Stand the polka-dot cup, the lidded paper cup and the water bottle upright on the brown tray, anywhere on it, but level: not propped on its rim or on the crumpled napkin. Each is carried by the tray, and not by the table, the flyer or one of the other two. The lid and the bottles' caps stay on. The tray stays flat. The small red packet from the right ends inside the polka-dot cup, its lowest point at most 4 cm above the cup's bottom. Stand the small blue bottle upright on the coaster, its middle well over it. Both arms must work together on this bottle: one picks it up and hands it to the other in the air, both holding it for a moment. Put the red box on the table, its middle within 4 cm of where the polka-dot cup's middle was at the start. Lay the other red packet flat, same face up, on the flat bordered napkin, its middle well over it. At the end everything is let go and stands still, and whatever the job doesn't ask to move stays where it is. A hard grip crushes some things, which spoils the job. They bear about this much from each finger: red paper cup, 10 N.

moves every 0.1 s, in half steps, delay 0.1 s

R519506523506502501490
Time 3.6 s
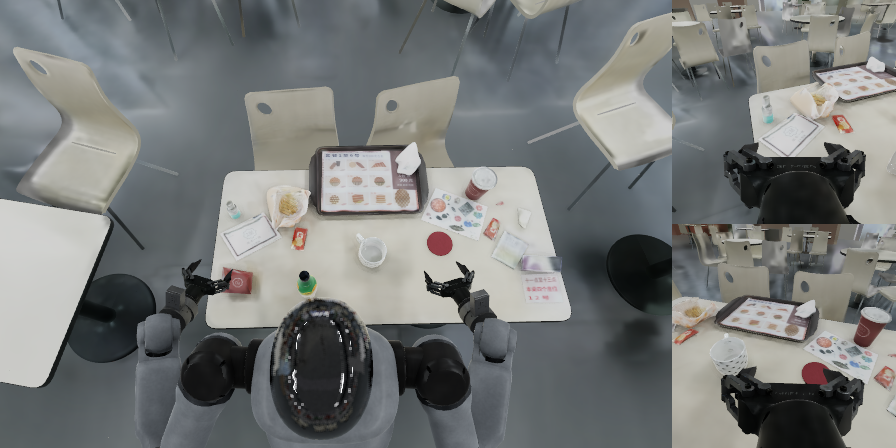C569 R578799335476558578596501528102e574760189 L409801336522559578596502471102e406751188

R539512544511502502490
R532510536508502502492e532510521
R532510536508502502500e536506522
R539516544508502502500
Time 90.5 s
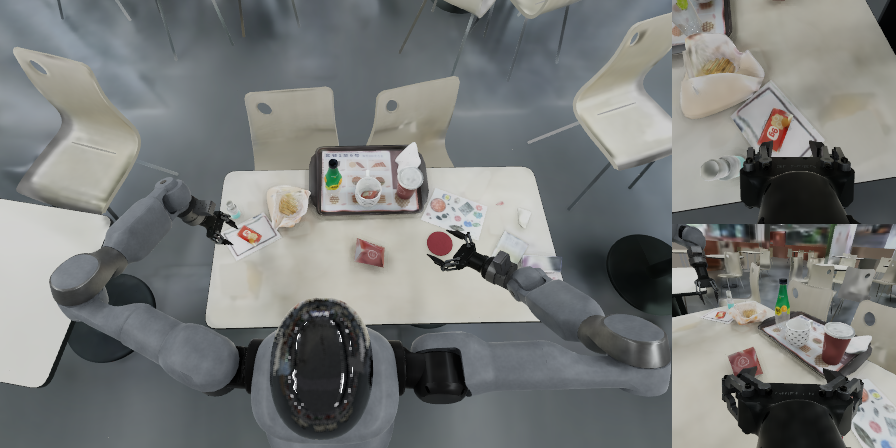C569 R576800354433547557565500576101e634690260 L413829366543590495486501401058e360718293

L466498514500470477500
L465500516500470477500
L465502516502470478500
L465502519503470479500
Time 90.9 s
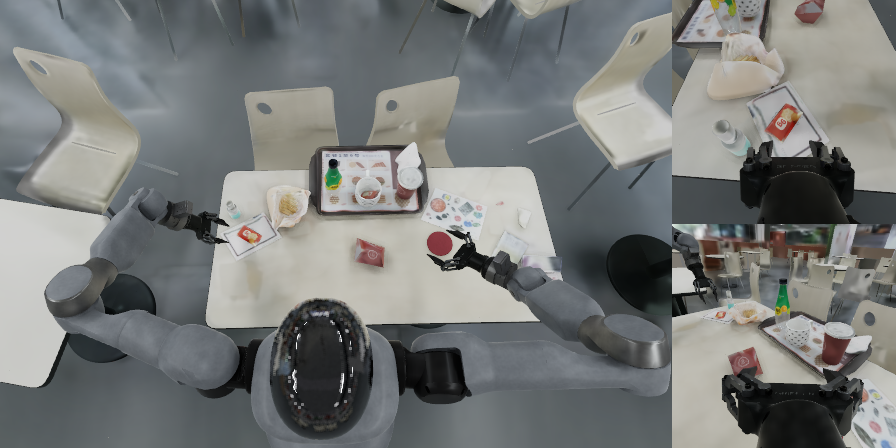C569 R576800354433547557565500576101e634690260 L407829369558581505507501400058e358720288

L466500517504470477500
L466500517504470477500
L465502516505470480500
L466502517508470479500
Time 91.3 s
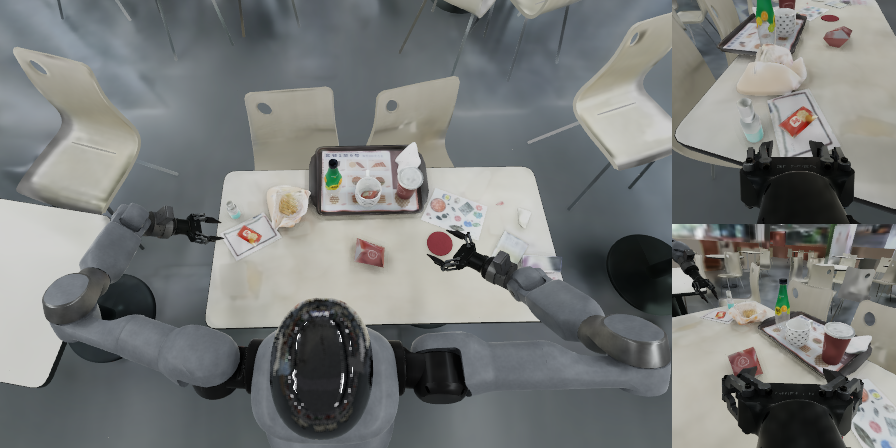C569 R576800354433547557565500576101e634690260 L401828372569570521528501404058e356721284

L468500518509470477500
L467504515508472479500
L477504507503484490500
L481504505504486493500
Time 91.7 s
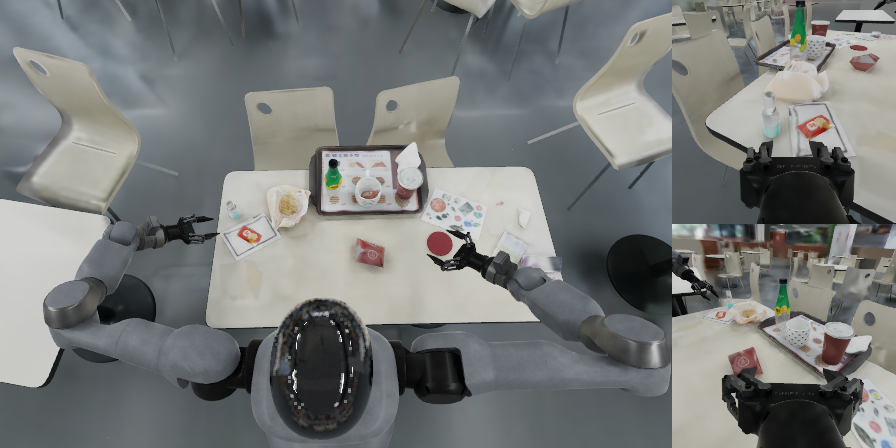C569 R576800354433547557565500576101e634690260 L396828376573557538546501411058e356723281

L486498512509482489500
L484504507506484490500
L486504503504490493500
L489502507504490493500e499514490
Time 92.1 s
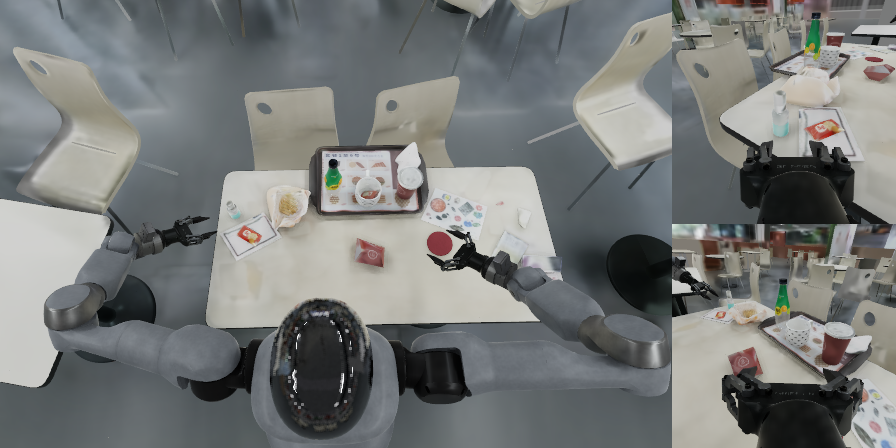C569 R576800354433547557565500576101e634690260 L393828377572550549556501417058e356724279

L490502508505488491500e500516488
L492500509507488492500
L490500508507488492500
L497500505503494495500
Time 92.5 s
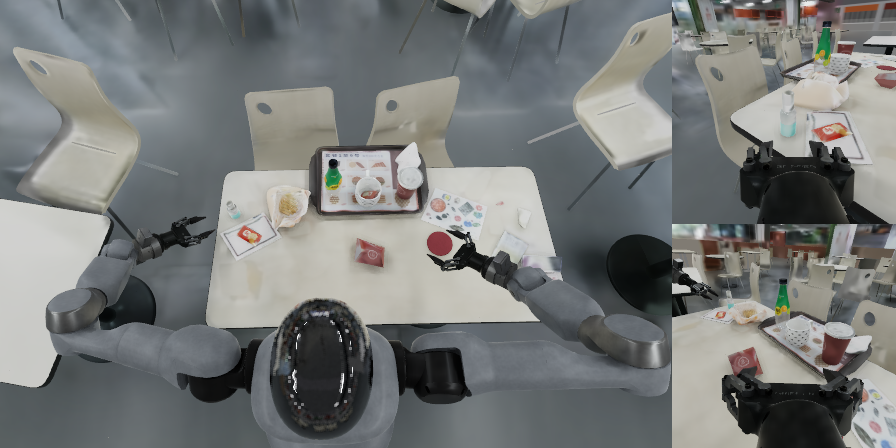C569 R576800354433547557565500576101e634690260 L390828379570544556562501422058e356726278

hold
hold
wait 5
L522510518
L545522534
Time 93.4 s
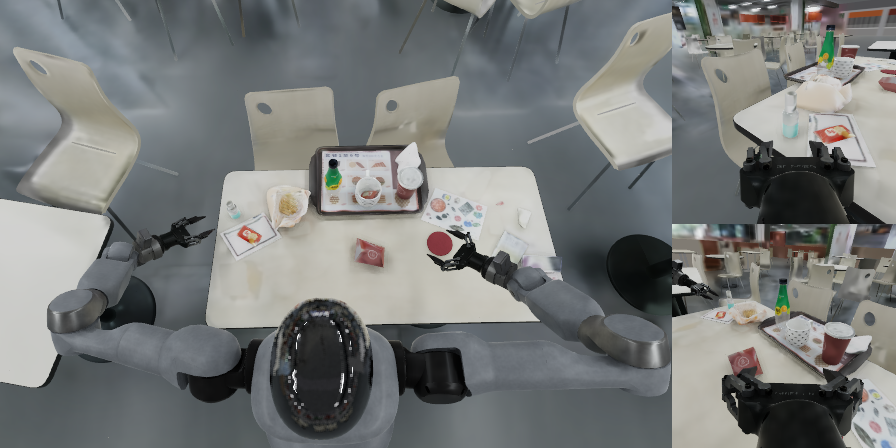C569 R576800354433547557565500576101e634690260 L390829380569543558564501423058e356727278

L540514526
L534516525
L535522530
L546524532
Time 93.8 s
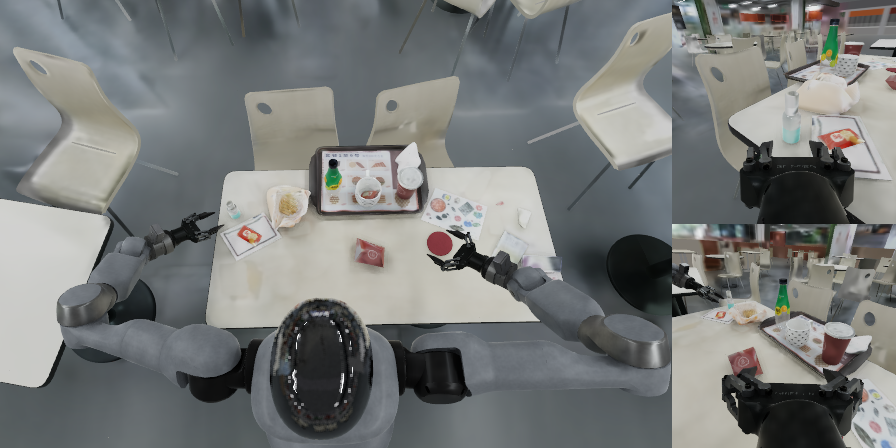C569 R576800354433547557565500576101e634690260 L398832386569543558564501423058e358731282

L531520526e513530510
L511512513e505520499
L509508512
L511512513
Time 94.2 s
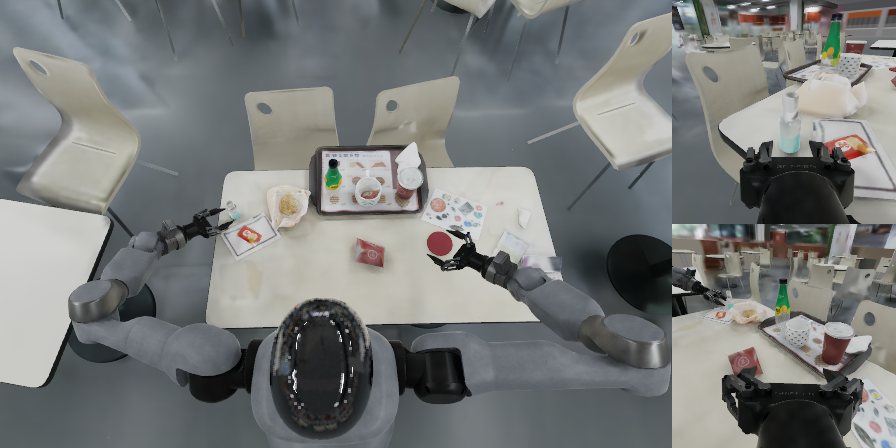C569 R576800354433547557565500576101e634690260 L404836390570543557563501423058e360736285

L518512513
L512508512
L507506509
L507506509
